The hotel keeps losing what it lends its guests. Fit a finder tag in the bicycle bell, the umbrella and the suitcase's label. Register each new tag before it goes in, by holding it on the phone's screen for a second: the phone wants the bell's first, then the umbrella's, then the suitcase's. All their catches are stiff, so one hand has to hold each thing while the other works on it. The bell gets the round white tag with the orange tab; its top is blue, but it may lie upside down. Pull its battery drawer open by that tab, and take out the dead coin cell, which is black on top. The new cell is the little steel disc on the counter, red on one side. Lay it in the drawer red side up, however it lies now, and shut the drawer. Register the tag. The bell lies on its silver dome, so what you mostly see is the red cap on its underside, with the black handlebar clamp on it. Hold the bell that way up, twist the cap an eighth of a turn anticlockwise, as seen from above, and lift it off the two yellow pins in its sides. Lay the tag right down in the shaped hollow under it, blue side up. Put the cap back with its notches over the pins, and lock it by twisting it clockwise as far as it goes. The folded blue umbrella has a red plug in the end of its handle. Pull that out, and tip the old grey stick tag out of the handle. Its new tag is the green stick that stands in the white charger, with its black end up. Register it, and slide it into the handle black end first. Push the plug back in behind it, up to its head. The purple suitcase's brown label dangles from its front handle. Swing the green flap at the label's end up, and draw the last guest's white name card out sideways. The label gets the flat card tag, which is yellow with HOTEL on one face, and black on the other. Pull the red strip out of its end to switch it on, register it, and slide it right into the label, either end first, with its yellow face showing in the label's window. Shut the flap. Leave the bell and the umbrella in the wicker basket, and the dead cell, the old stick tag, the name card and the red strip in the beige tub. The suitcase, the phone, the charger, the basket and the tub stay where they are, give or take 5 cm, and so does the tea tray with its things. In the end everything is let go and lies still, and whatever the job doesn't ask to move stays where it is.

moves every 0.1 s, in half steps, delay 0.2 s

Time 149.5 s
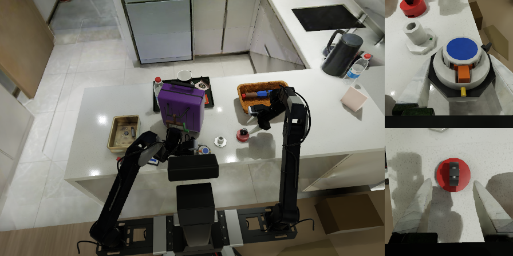C557 R565735402441581497494500600050 L510744374592539506501514401068

R504500502
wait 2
R487524501500500500491
R470546500501500501491
R465552494499500501494
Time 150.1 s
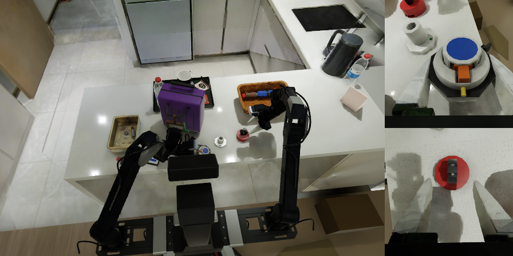C557 R566735403441581498496499600048 L510744374592539506501514401068

R467546490
R478528493
R487516495
R492508497
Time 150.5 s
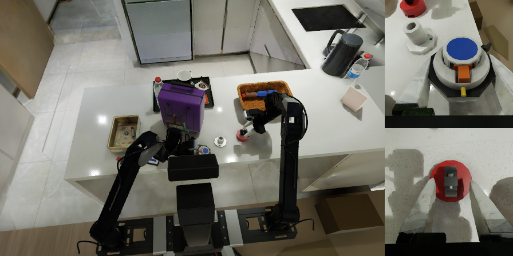C557 R562744403442581499496499600041 L510744374592539506501514401068

R493504498
R493500498
R494500497
R494500497
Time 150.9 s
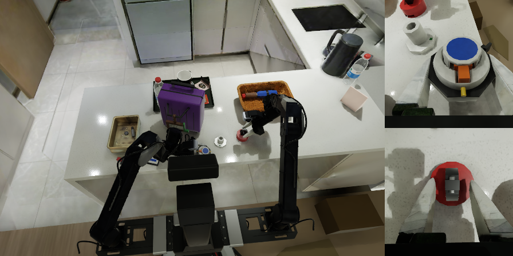C557 R561746403442581498496499600041 L510744374592539506501514401068

R496500498
hold
hold
hold
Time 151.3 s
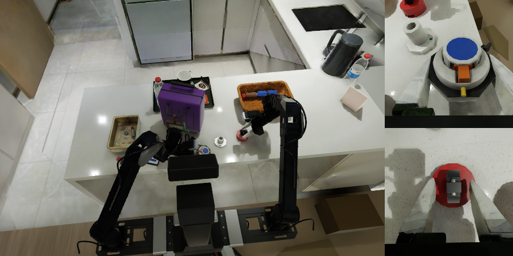C557 R560746403441581498496500600041 L510744374592539506501514401068

hold
R500500500499500501460
R500500500499500501460
R501500501500500500475
R501502501500500500488
